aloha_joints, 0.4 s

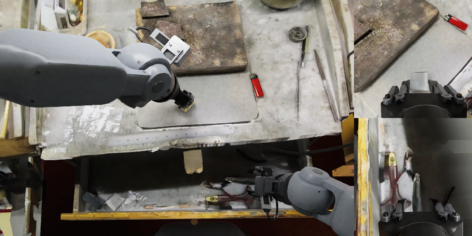R joints -50 34 -33 106 -3 -32 -28, 285 -155 -190, 23 32 -92, 97 -10 21, 49. L joints 123 71 -67 -105 -134 24 -19, 466 25 57, 22 -21 -95, -68 -73 0, 39. Camera 142 -3 851, 32 5 -95, -2 -100 -6
[2.152, 1.243, -1.172, -1.833, -2.347, 0.421, -0.324, 0.44, -0.876, 0.594, -0.579, 1.855, -0.055, -0.555, -0.486, 0.55]

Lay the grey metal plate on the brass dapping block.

[2.168, 1.250, -1.169, -1.821, -2.337, 0.416, -0.321, 0.60, -0.895, 0.637, -0.560, 1.810, -0.081, -0.550, -0.490, 0.07]
